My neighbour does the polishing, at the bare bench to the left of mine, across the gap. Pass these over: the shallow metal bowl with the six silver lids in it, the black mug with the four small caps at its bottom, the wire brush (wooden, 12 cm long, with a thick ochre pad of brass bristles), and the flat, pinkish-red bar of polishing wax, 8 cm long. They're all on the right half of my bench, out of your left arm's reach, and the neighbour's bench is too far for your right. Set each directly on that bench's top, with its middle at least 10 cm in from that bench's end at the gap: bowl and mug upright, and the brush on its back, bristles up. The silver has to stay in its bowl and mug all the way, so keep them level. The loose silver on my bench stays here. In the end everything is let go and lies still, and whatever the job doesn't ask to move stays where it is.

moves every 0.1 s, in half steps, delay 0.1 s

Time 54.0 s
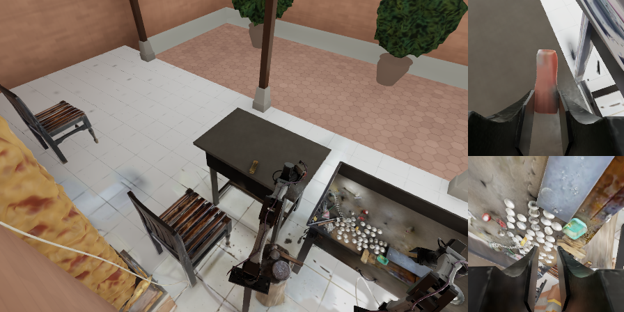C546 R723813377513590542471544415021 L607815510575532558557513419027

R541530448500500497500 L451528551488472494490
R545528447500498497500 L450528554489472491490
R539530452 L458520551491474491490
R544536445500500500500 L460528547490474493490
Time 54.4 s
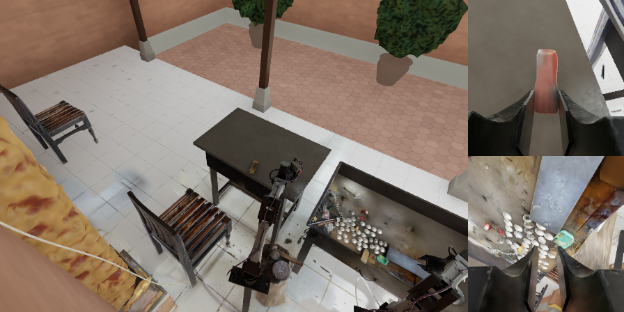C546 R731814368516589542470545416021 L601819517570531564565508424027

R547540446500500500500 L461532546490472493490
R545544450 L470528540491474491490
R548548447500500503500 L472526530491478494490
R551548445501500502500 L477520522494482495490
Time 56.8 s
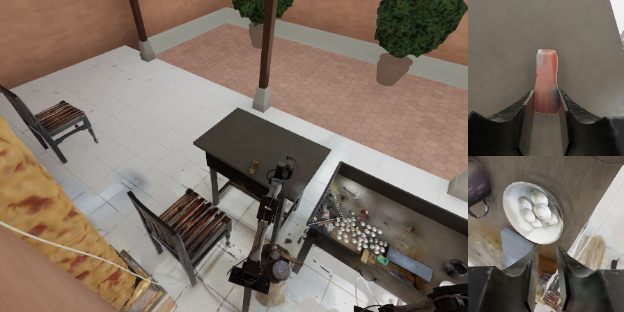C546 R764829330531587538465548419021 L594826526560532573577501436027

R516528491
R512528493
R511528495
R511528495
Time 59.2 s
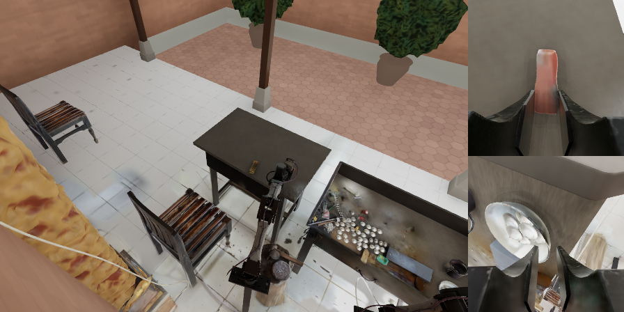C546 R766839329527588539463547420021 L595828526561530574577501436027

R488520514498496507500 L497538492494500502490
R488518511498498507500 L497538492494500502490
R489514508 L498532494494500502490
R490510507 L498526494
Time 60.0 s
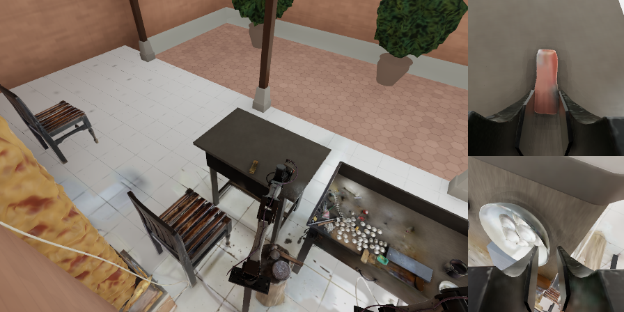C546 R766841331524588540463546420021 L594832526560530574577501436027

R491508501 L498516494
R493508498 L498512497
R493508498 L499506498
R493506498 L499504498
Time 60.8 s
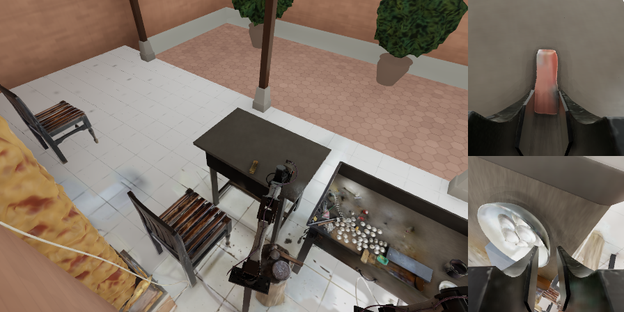C546 R765841331523589539463545419021 L594834526560532573577501436027

R496502501
hold
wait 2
L500504500500500500504
L500508500
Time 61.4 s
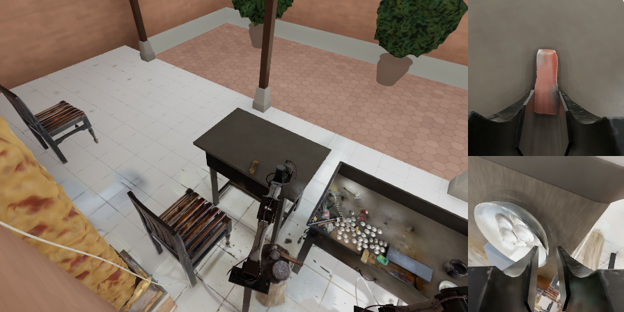C546 R765842331523589539463545419021 L594834526560532573577501436027

L500508500
L499508498
R500500500502500499494 L499508498498500501527
R500500500502500499494 L500508497498500501527
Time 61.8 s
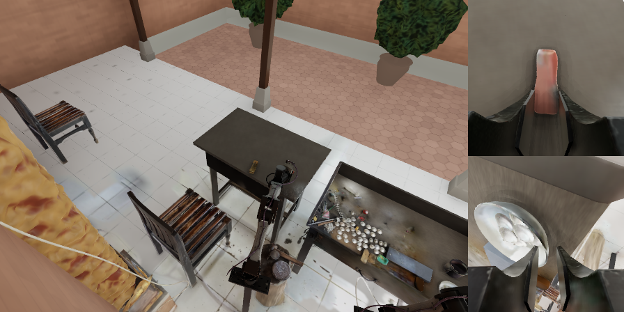C546 R765842331523589539463545419021 L594834526560531573577501436030

R500498500502498499490 L500506497498500501519
R503496500502498499492 L498504497
R504496499502498499493 L498504497
R504496499500500497495 L499504496
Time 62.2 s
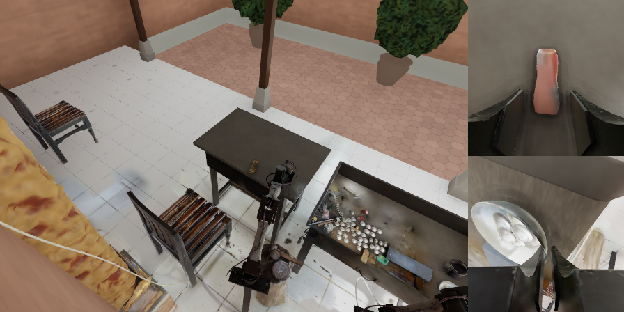C546 R764842331522589539462545419006 L594834526560531573577501436053

R504496499500500497495 L500504497
R504496499 L498504497
R504496499 L498504497
R504498499 L498504497
R504496499499500498504 L499500496
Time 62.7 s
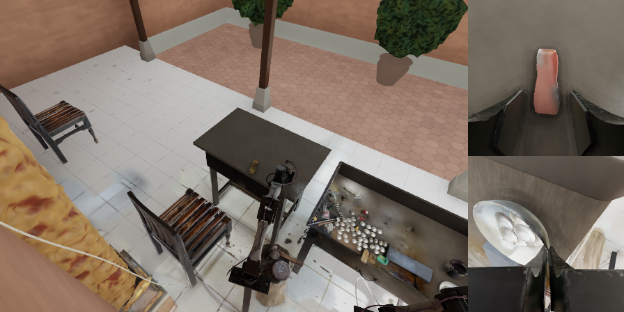C546 R764842331522589539462545419002 L594834526560531574577501436053

R504496499 L499496496
R504492499 L498494494
R503486500 L495492494
R498460504499496498500 L489482485
R494434509500494497500 L483474477494500502500
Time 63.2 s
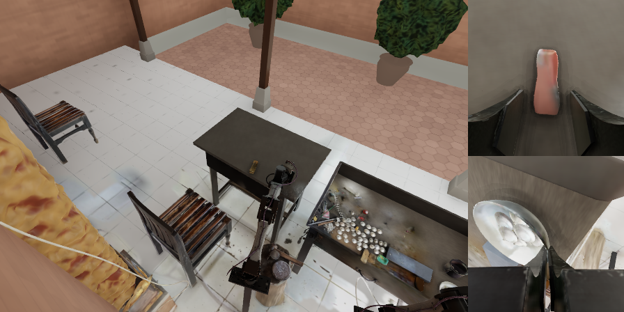C546 R764842331522589539462545419002 L594834526560530574577501436053

R481414524500490497500 L482466471491500501500
R466402538500486497500 L483458473491498501500
R454398546499482496500 L481452477493498500500
R447406553501482494500 L484442475493498500500
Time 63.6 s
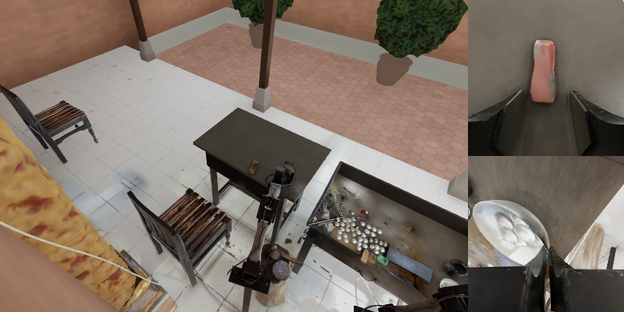C546 R762835334520590540464544418002 L593834522560533573577500436053

R440418556499484496500 L484434472493498498500
R433428557500484497500 L488424469492498496500
R445448540500490500500 L490424480496498495500
R437462539500494503500 L499414478497498492494
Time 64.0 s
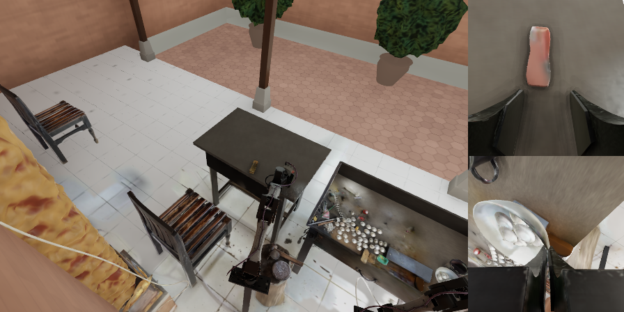C546 R755823345519589542476546415002 L591834517559539571577497437053

R430470544499494506500 L504406472497498490494
R419468555499492506500 L508396464498498487495
R419462562500492503500 L516386458498498487490
R421464558501494502500 L524382455498498484494
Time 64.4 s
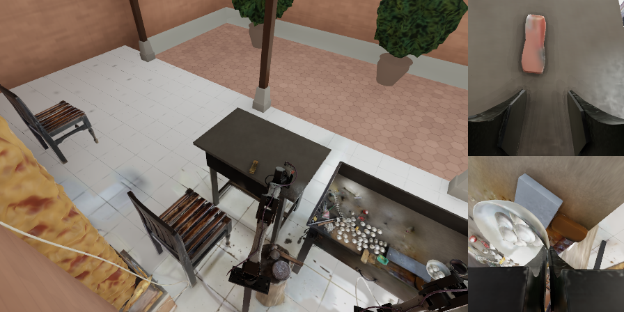C546 R747821352515589543480545413002 L590832513559542569578493438045

R428470550500496503500 L530388453499498486494
R428476548500496503500 L539394444497498485490
R428478550498496501500 L542398439492498486494
R436480542 L537404446493496488495
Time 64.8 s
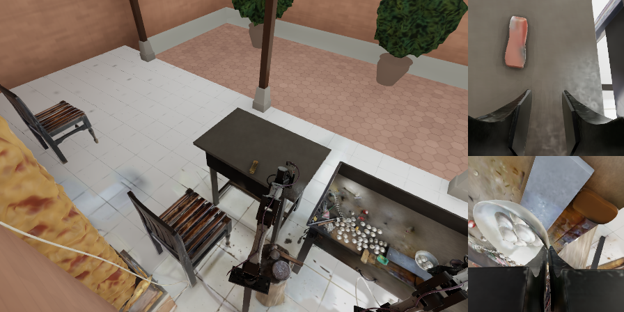C546 R737818361512589544486546412002 L593826506560543567578487438033

R437478546500498500500 L539402442493496488490
R437480546500498500500 L539402434492494486494
R446484537 L533410444493494488495
R445484540500500500500 L540408439493494488500
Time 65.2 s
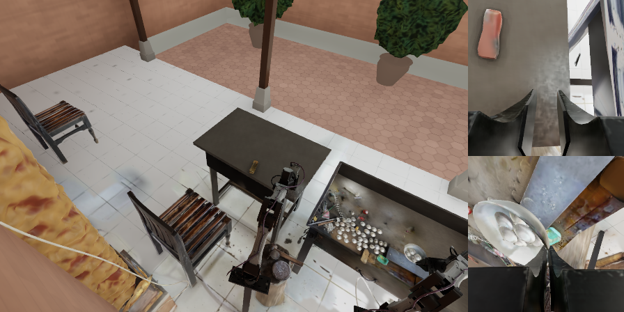C546 R727816370508589544490545411002 L599821497561546564578481440024

R446482545500500497500 L543410436493494488500
R454482539 L535418442495494489500
R452482543502498496500 L540416439493494488500
R453482544504500495500 L541414438493494488500
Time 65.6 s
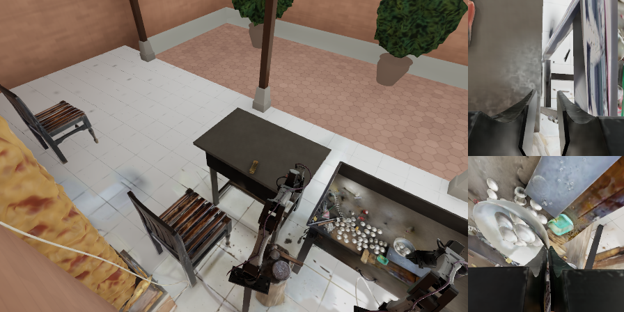C546 R718816377504590543493543410002 L606817488562549562578476442023

R461484538504500495500 L533420446493494488500
R456484545505500494500 L540418439493494488500
R457482549505500494500 L542418435492492489500
R462482543505500494500 L536424444495492489500
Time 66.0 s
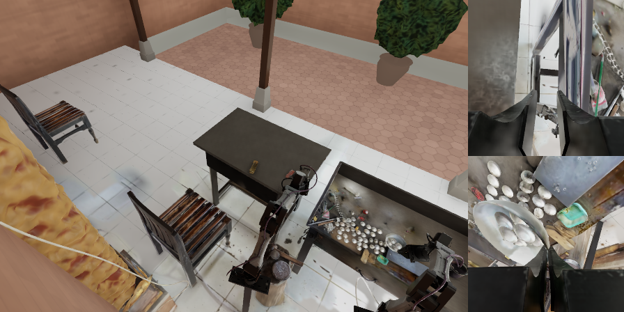C546 R710816384502591542497542409002 L612814480562551559578471444023

R458482548505500494500 L541422440493492488500
R459482555507500492500 L542422439493492488500
R466480552507500492500 L534424448495492489500
R464480559507498492500 L541420445495492489500
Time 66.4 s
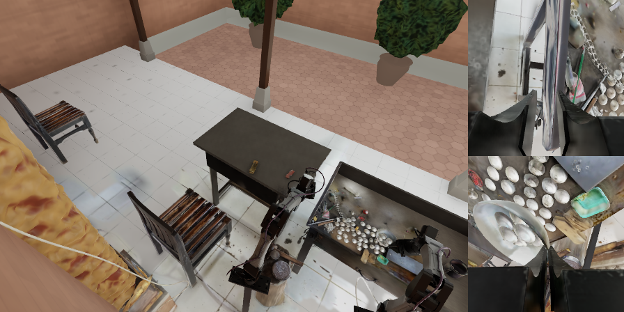C546 R700816391500591542502542409002 L619812470562555557578466447023

R466482565508500494500 L546414444495490486500
R471482566508500494500 L543408454497490485500
R465484570508498494500 L548404457498490484500
R463482574508498494500 L549402459498490484500
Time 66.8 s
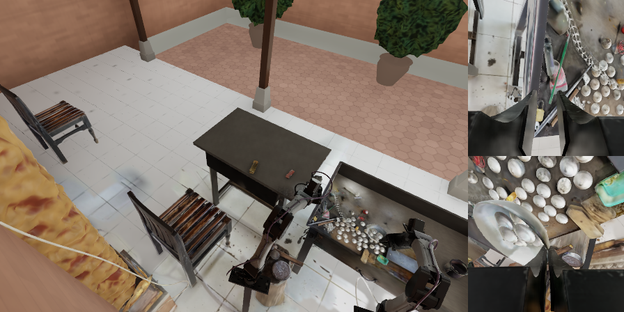C546 R692816398498591541506541409002 L626813461561559553579463451023

R463482574510498493500 L547408463498490484500
R457482576511498495500 L549422462498490487500
R455484577509498496500 L547436466496490488500
R453484581509498496500 L548448470495490489500
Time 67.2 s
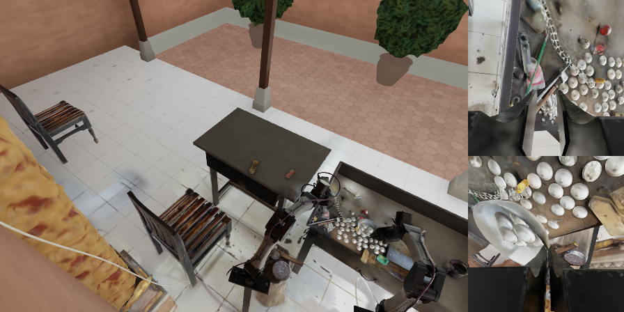C546 R683816406496591541511541409002 L634807455562558553578459453023

R451484585509496496500 L546462479493492490500
R452486580509496496500 L544480485492492493500
R458484575509498496500 L537492490492492496500
R473484557509500496500 L527490493493492498500
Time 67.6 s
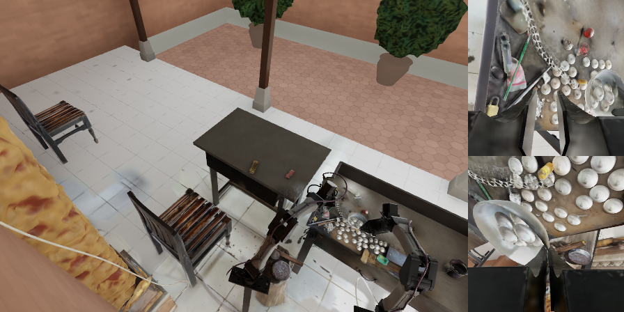C546 R674817417493591541517541410002 L641804452563557553578456456023

R479484550509502496500 L523482498495494496500
R483486545508502497500 L522478499496494495500
R481486546508500497500 L521476502498494494500
R481488541506500495500 L519482499498496494500
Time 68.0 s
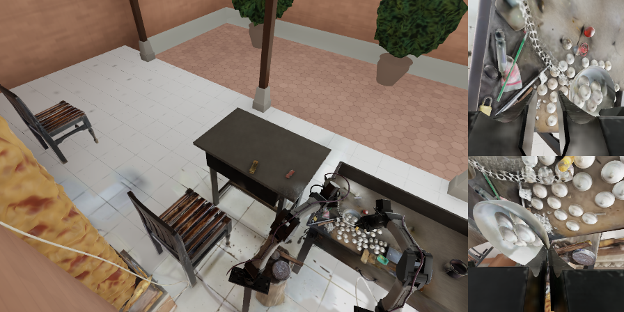C546 R669817423492591541519542411002 L644806451561559552579455458023

R485488533506500495500 L519482499498496494500
R487488529505500496500 L517478500498496494500
R492486526505502496500 L517474500500496493500
R492488526505502496500 L518474497501498494500
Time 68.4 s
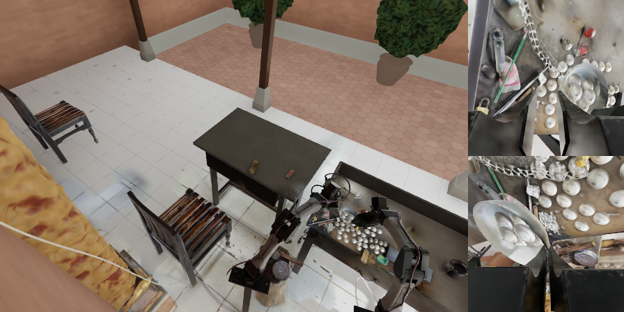C546 R666817427492590542521543412002 L645807452561560552579454460023

R491490521 L518476497
R490490520503500498500 L519478499
R493490518 L514478499
R498490514 L512476499
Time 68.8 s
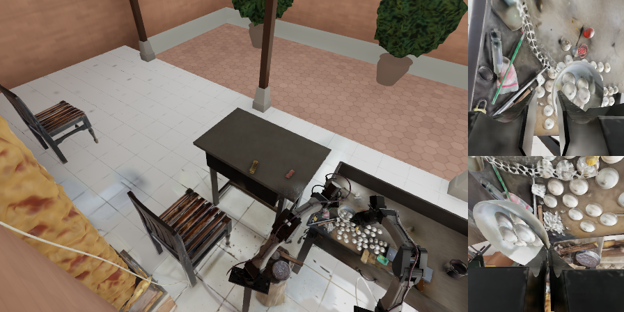C546 R664817428491590542522543413002 L646808452561560551579454460023

R498490511 L512472499501496494500
R499490508 L512470499501496494500
R497490510 L509476499
R499490508 L504488499
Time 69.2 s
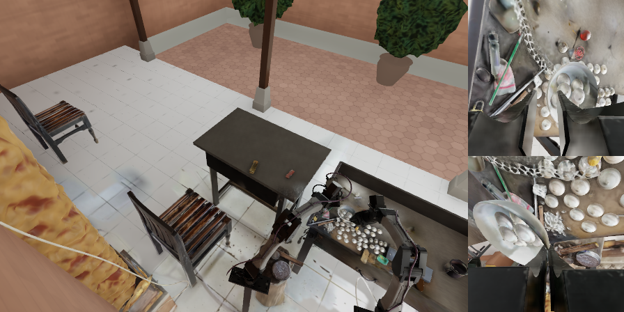C546 R664817429491590542522543413002 L647805452562559552579453460023

R499492508
R502494506
hold
hold
